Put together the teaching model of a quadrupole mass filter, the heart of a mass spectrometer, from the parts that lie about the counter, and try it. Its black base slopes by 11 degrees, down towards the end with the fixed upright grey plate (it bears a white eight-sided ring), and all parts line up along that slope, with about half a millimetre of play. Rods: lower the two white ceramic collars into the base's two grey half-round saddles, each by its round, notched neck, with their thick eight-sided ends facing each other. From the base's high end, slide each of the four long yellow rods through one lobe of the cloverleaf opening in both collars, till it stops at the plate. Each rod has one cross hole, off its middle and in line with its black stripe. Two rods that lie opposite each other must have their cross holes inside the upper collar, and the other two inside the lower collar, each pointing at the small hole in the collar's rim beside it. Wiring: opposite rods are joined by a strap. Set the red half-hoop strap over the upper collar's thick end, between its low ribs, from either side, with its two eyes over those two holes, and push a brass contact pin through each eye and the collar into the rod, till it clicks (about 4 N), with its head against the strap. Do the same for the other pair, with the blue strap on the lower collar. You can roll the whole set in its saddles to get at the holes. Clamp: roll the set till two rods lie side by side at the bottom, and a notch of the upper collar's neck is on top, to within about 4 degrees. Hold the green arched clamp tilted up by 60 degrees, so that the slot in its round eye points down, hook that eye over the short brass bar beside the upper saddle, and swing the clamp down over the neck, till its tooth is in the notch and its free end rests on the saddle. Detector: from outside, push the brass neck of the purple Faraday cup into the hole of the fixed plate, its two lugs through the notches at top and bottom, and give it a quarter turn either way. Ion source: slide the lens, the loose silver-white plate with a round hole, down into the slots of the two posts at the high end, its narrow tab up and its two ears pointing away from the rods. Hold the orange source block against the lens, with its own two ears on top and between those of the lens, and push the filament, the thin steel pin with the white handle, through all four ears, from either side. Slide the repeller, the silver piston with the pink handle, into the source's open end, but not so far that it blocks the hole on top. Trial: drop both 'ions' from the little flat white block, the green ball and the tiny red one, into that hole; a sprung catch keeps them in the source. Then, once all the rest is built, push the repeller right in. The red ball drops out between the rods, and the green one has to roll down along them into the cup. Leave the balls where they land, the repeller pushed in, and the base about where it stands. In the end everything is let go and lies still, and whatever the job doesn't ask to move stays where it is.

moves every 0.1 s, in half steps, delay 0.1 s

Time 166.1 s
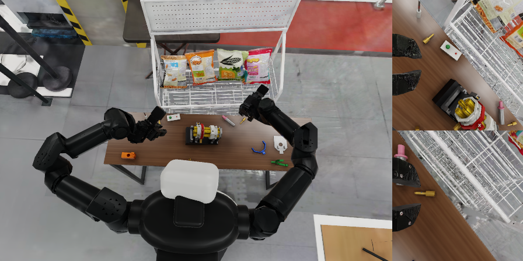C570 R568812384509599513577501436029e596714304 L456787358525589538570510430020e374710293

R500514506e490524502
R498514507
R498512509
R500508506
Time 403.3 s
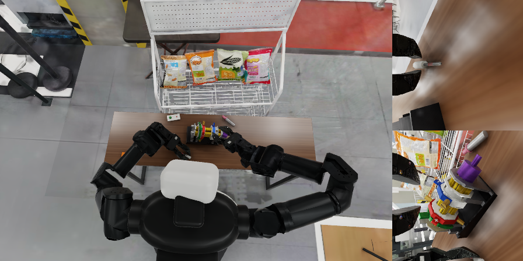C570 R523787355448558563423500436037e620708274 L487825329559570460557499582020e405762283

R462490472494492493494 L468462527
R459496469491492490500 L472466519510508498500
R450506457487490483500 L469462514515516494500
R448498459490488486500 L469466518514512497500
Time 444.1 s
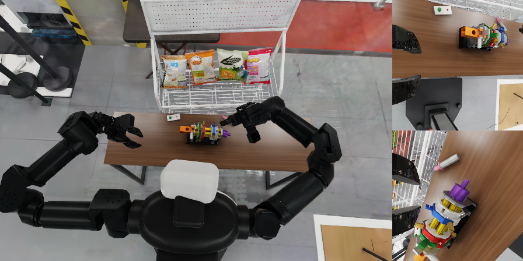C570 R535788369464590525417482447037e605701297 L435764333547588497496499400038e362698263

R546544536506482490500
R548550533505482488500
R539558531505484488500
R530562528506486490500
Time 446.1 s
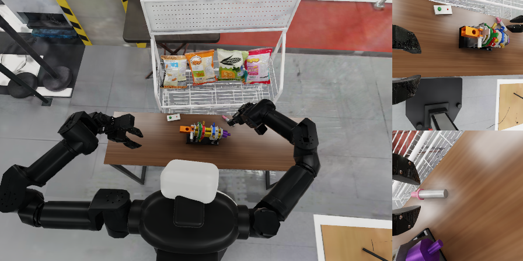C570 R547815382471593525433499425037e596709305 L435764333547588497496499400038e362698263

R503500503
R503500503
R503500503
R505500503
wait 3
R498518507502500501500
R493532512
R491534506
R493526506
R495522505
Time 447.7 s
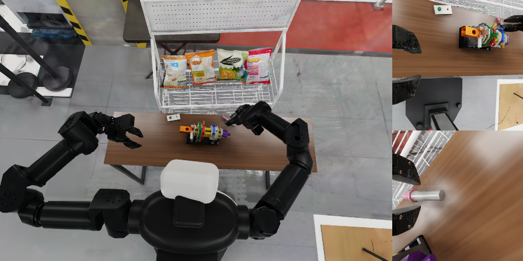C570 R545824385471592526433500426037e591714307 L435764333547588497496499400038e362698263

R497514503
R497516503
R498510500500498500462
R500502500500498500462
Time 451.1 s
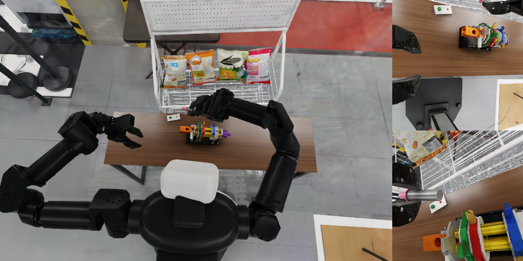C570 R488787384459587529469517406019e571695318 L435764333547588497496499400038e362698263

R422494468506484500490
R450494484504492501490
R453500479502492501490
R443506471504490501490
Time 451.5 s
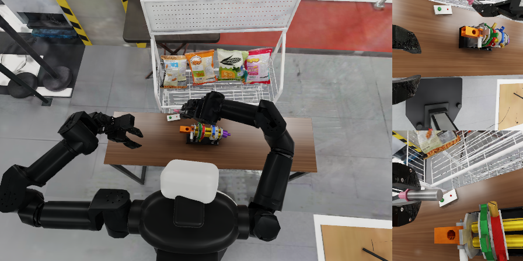C570 R477786380457586529476520405019e565694319 L435764333547588497496499400038e362698263

R427506465506486500490
R452504475502490500490
R462514471502492500490
R463524466504492501490
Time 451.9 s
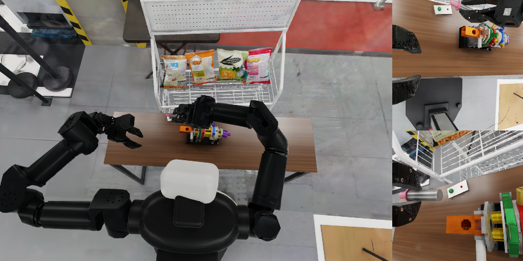C570 R467788376456585529482523404019e560696320 L435764333547588497496499400038e362698263

R456528456504490501490
R466522463502492500490
R482522469502494500490
R496522476502494500490e510528499
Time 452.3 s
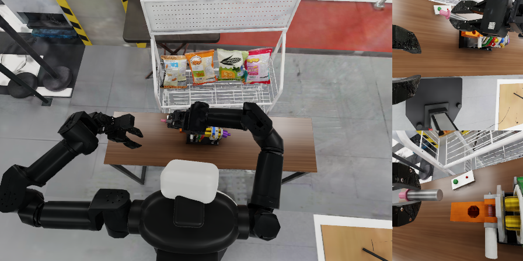C570 R461792370454584529486526404019e557699321 L435764333547588497496499400038e362698263

R502524475e516530498
R500518477
R498512482500496502490
R499510488
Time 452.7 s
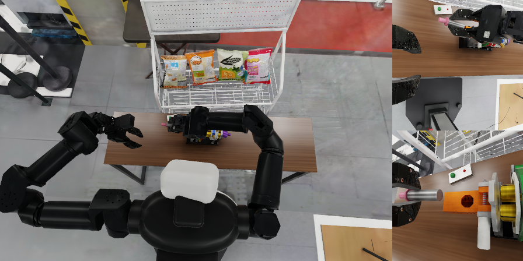C570 R461796366454584528489526404019e558703321 L435764333547588497496499400038e362698263

R500512485
R498512484
R500512485500496500490
R499506490
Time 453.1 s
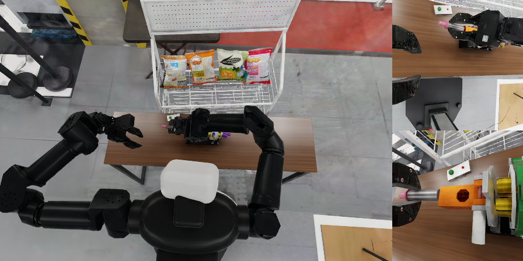C570 R462799365453584528490526404019e559704320 L435764333547588497496499400038e362698263

R499502494e506512499
R497500495e504512499
R496498493
R497498495
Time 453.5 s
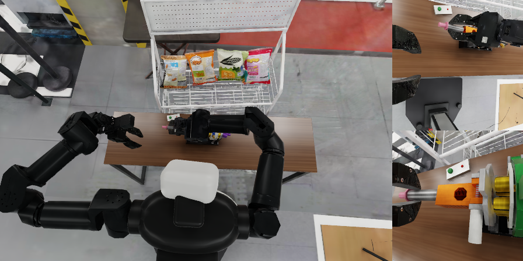C570 R462800364453584528491526404019e560706320 L435764333547588497496499400038e362698263

R497498497
R497498497
R497498497
R497498497
R497498497
R499498496
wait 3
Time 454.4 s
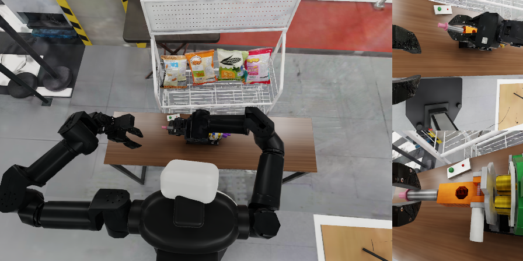C570 R462799364453584527491526404019e560706320 L435764333547588497496499400038e362698263

hold
R504500499
R506500499
R506500499
R506500500
R508500500
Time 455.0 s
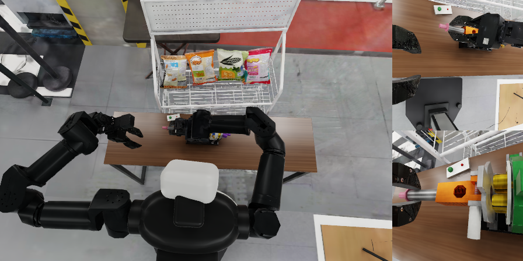C570 R462799363453584527491526404019e561706320 L435764333547588497496499400038e362698263

R506502500
R504500501e510512498
R506500500e510512498
R508502498
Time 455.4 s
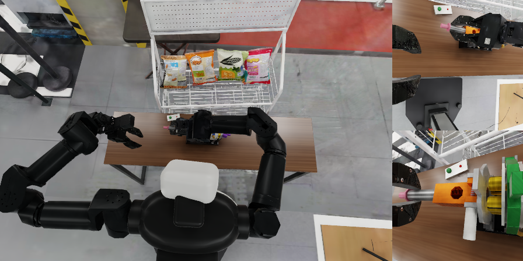C570 R464799363453584528491527404019e563707320 L435764333547588497496499400038e362698263

R508502500
R510502499
R512504499
R514504498
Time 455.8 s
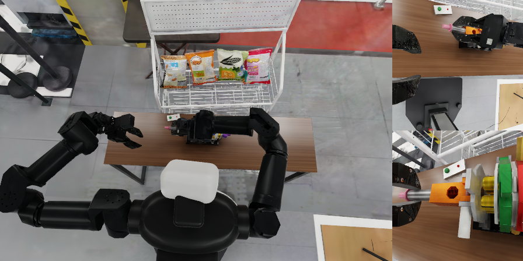C570 R466800363453584527491526404019e564707319 L435764333547588497496499400038e362698263

R514502498
R512502499
R512502499
R506500500
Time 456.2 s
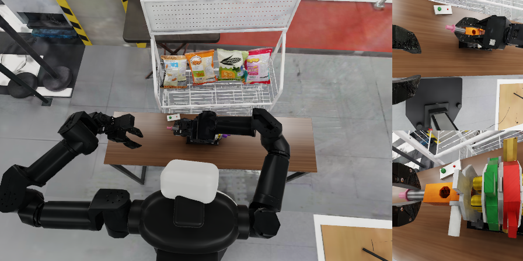C570 R468800363453584527491526404019e567707319 L435764333547588497496499400038e362698263

hold
hold
hold
R500498500502500500514
R500500500502500500510
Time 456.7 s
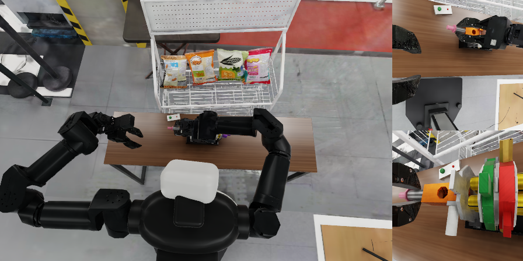C570 R469800363453584528491526404019e567707319 L435764333547588497496499400038e362698263

R500500498500500500508
hold
hold
hold
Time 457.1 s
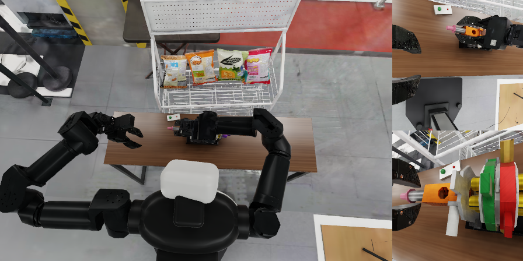C570 R469800363453584528491527404027e568707319 L435764333547588497496499400038e362698263

R515476492 L511516520501502504488
R529450482 L522530540501504506488
R521458493 L528520528500504502490
R522466490 L527522532501504504500
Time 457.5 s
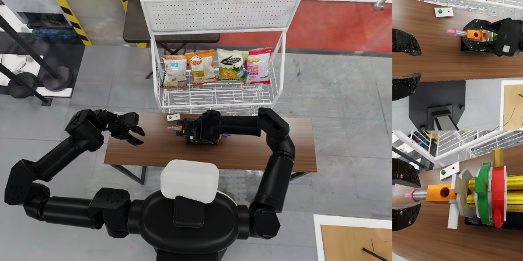C570 R472795361453584528491526404027e572704318 L437768337544590497495499400029e363704269

R538466486 L529528548502506508500
R546456486 L542534553502508508500
R524472490 L529520532501504504500
R533484492 L529520532501504506500
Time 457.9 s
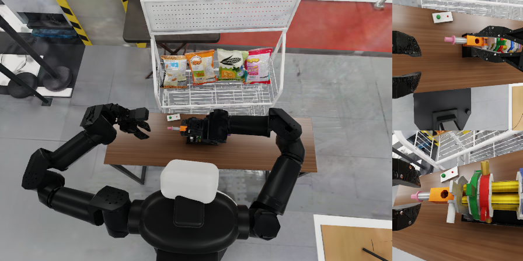C570 R480788359453584528491527404027e581699314 L443774346539592496491500400026e369714282

R555488490 L527526549502506510500
R571488494 L540532554501510510500
R542492494 L526520537502506508500
R542496494e533482477 L528522536502506508500
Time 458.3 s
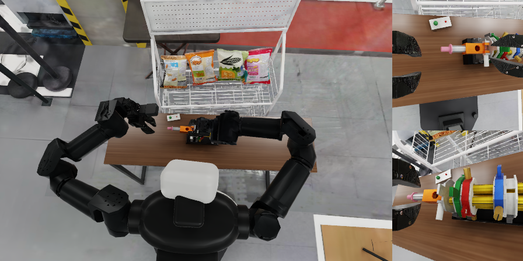C570 R489786358453584528490527404027e589697310 L447779354532595496487501401026e375719291

R554498493e544482468 L529528548503506512500
R573502496 L538534554502508514500
R544500495 L527520534500506508500
R544502495 L526522537502506508500
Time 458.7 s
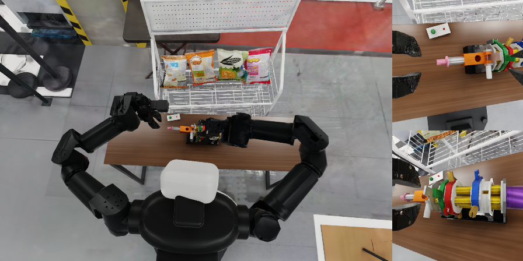C570 R500785357453584528491527404027e597695304 L453784363525597497483501402026e384722301

R554502494 L527530549503506512500
R571506496 L536536553502508514500
R542502495 L525522535500506508500
R542504495 L523524535502506508500
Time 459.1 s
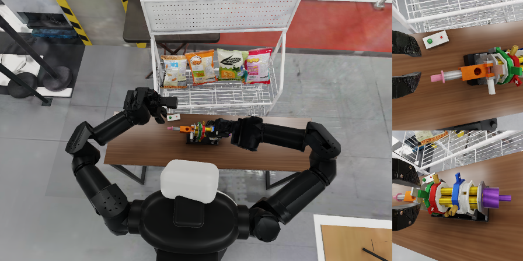C570 R511786356453584528491527404027e605695297 L458790372517598497478501402026e394723309

R554504494 L526532547503506512500
R573508496 L536540551502508514500
R544504495 L523524533502506508500
R542504495 L520528532502504508500
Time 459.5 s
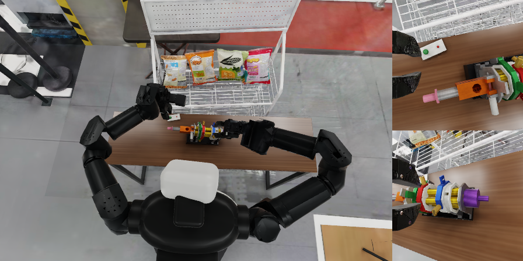C570 R522786355453584528491527404027e611695289 L463797380510599498474500404026e404724315

R550502495 L521538540502504510500
R562506499 L528542538501506510500
R545504497 L520532532502504508500
R537502499 L512528522
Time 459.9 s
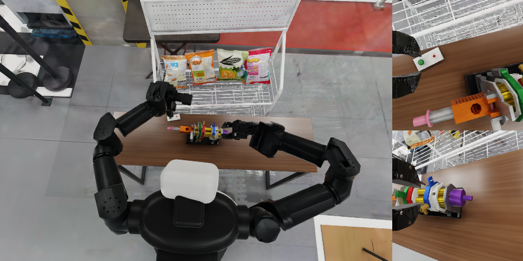C570 R532787354453584528491527404027e616696282 L467804387504600499470500405026e415725319

R533500500e511494477 L507528513501502504500
R529500501e510494481 L504528507
R528500503 L505524505
R524502504 L503518505
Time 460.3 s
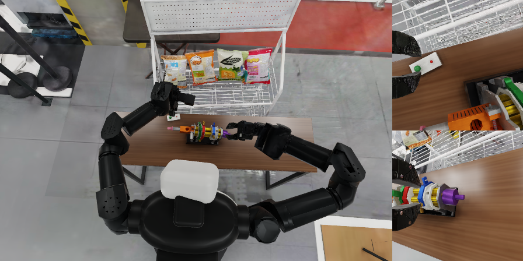C570 R537787353453584527492526404027e618696277 L468809390502600500469500405026e420727320

R520500505 L503516503500500502500
R519500503 L505514503
R519500503 L505514503
R519502503 L503514503500502502500
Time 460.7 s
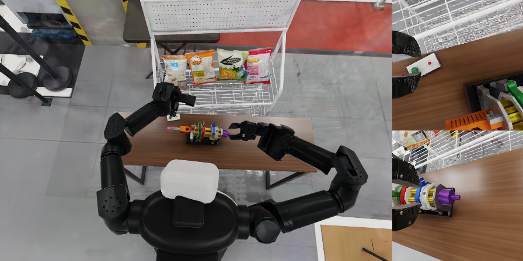C570 R540787353453584527491526404027e619697275 L469812390501600500469500405026e422728320

R516502504 L502512501
R510500506 L502506501
R505500505
R505500505
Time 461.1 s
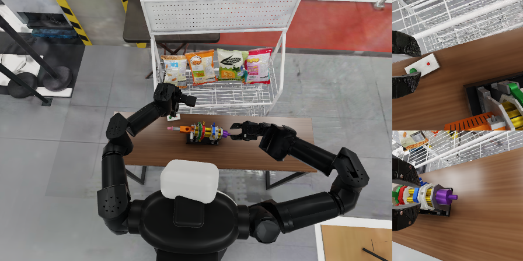C570 R542787353453584527491526404027e620697274 L469814391500600500469500405026e424728320

R505500505
R505500505
R505500505
R505500505
R503500503
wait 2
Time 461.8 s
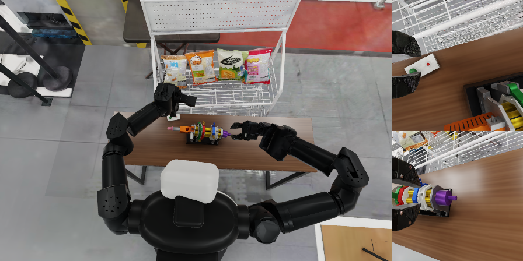C570 R542787354453584528491527404027e620697274 L469814391500600500469500405026e424728320

hold
L500516500
L500530500
L499534496
L501528496
L501522496
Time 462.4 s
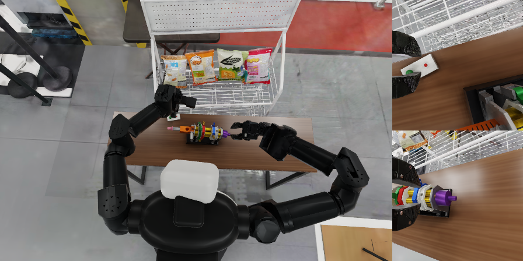C570 R542787354453584528491527404027e620697274 L469818391500600501468500405026e426730320

L501520496
L499518496
L499512496
L499512496
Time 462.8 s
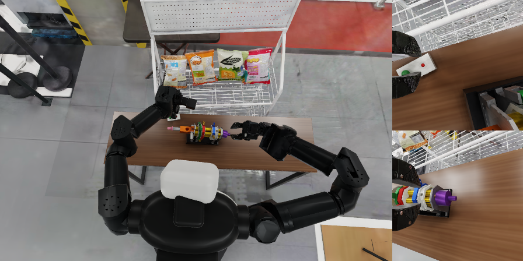C570 R542787354453584528491527404027e620697274 L469821391500600500468500405026e427731320

L501514498
L501516496
L501510496499500502474
L500506498499498502474
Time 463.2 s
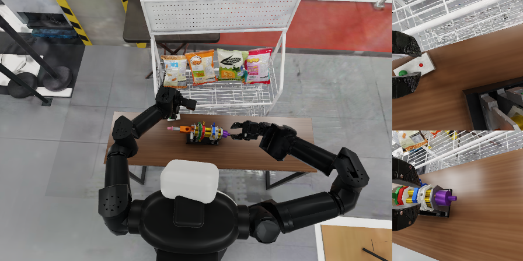C570 R542787354453584528491527404027e620697274 L469823391500600500468500405023e428732320

L501502498500500500482
hold
hold
hold
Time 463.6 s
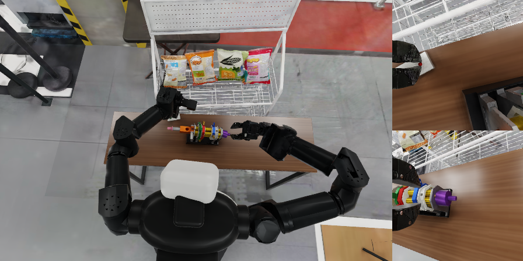C570 R542787354453584528491527404027e620697274 L469824391499600500468500405006e429732320

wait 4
L500476500
L500452498498504500496
L507422494499514504496
L512408489500522506496
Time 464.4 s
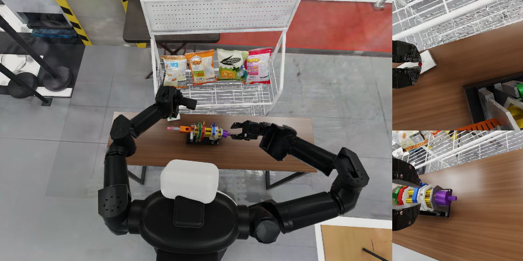C570 R542787354453584528491527404027e620697274 L469818390498600499466498406006e426730320

L522410474500530508496
L525418461501532510496
L534434448500534508496
L539444443498534509496
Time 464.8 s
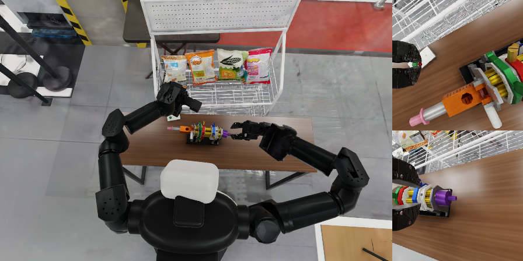C570 R542787354453584528491527404027e620697274 L474802382493600498448495415006e421723322

L537458441498530509496
L532470448500524506496
L526480456500518506496e502468508
L515486471501512504496e504464509
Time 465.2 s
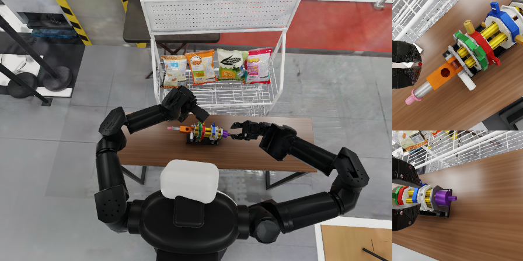C570 R542787354453584528491527404027e620697274 L481794371488599498434490426006e420719323

L514488480503510503496
L514492480501508504496
L511496479499506504496
L512496482500506502496
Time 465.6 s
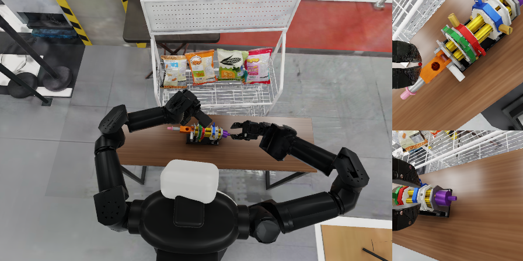C570 R542787354453584528491527404027e620697274 L483793366485599499429489430006e420714324

L509496487e506472507
L508496490500504502496e508466506
L505492495501506504496
L508496490
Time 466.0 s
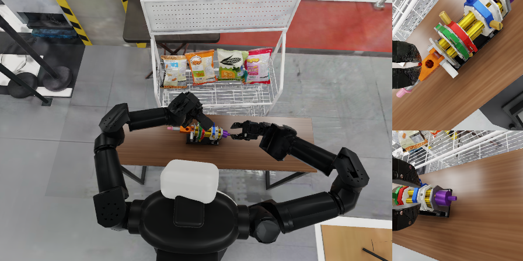C570 R542787354453584528491527404027e620697274 L485792363484599500428488432006e421711324

L509498487
L506498492e505484503
L503498497e505484503
L499496502
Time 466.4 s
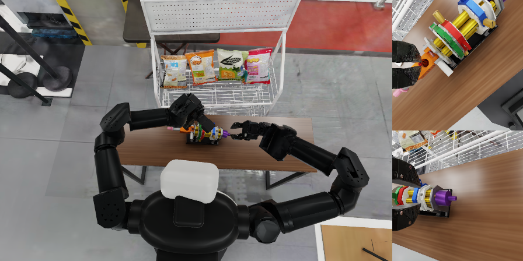C570 R542787354453584528491527404027e620697274 L486792361484599499427488433006e422710325

hold
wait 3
L502506501502502501496
L502512501
L502512500502502501496
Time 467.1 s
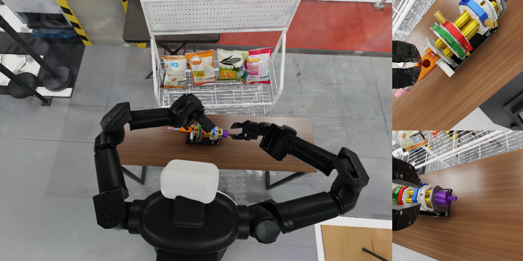C570 R542787354453584528491527404027e620697274 L486792362484599501427488433006e422709325

L500512498
L500512498
L501512498e504490501
L502510500e505488503
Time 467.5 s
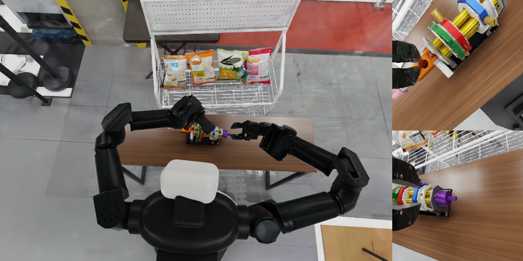C570 R542787354453584528491527404027e620697274 L487795361483599501426489433006e422709325

L497502505502500501514
L497500505502500500511
L499500502500500500509
hold
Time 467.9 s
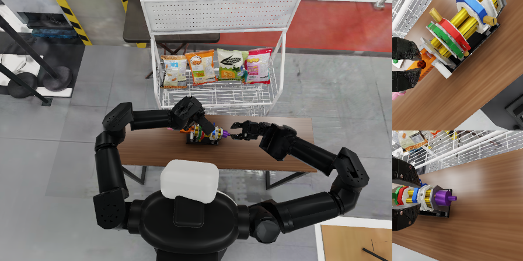C570 R542787354453584528491527404027e620697274 L487796361483599502426489434014e423708325

hold
hold
hold
hold
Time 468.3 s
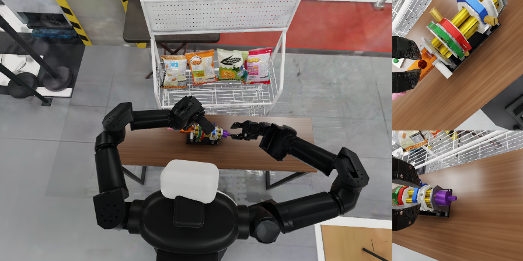C570 R542787354453584528491527404027e620697274 L486796362483599502426489434015e423708325

hold
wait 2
L502468500
L504438499
L487436522503494495519
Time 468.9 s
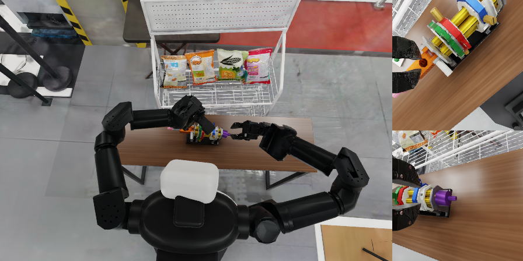C570 R542787354453584528491527404027e620697274 L486792361483598501426488434015e422707325

L467452541502484493519
L461470541501482496514
L459494543503482495506
L454518545502480493500e478500493
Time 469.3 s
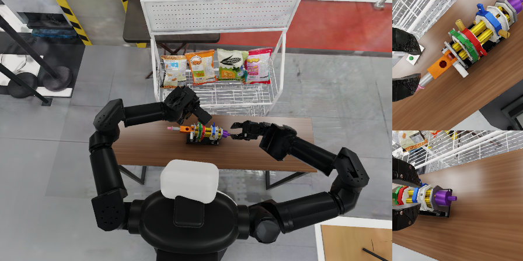C570 R542787354453584528491527404027e620697274 L481784368486599501432491427033e418703324

L446532549500476494500e478508493
L461522535500484498500
L466528529501484496500
L463538534500480492500
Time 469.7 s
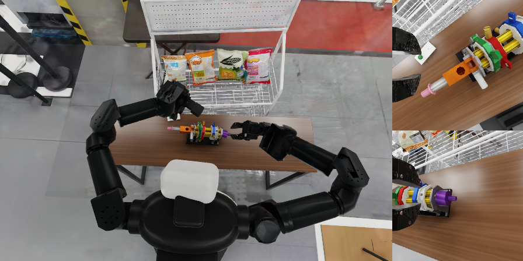C570 R542787354453584528491527404027e620697274 L474788376490599500442494419034e415704324

L451546541500474492500
L466532529501482496500
L472536521499484496500
L472546528500482494500
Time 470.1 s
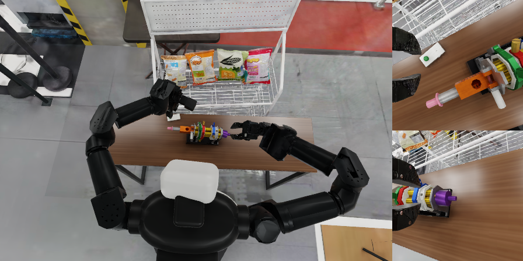C570 R542787354453584528491527404027e620697274 L467795382495600500453497412034e413709323

L466552529501480496500
L474542519499486496500
L486536512499492496500
L491534506500494498500
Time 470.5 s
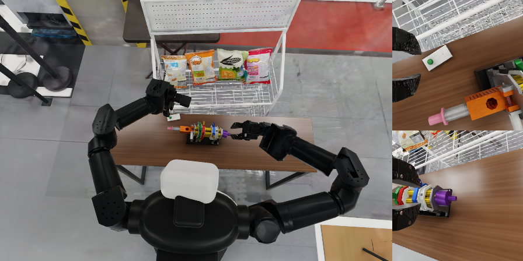C570 R542787354453584528491527404027e620697274 L461804387498600500463499407034e414714322

L495532503500494498500
L497526503
L497520503500496500500
L499516502
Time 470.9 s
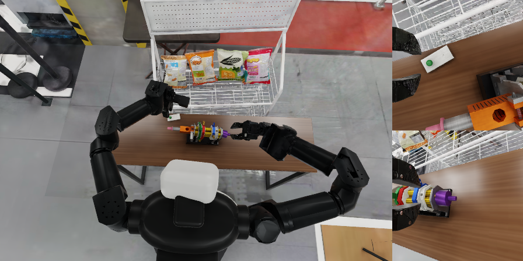C570 R542787354453584528491527404027e620697274 L460809388499600499466499406034e415716322

L499516502
L498516500501498498500
L496516501
L496512501
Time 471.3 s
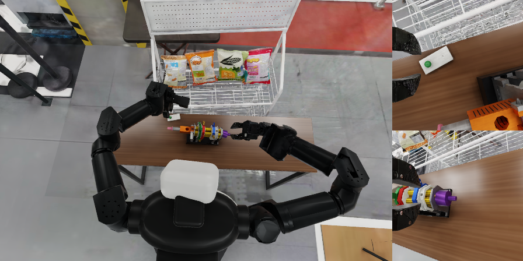C570 R542787354453584528491527404027e620697274 L460812389500600500467500406034e415718322

L496506501
hold
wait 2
L500518500500498500500
L502532501
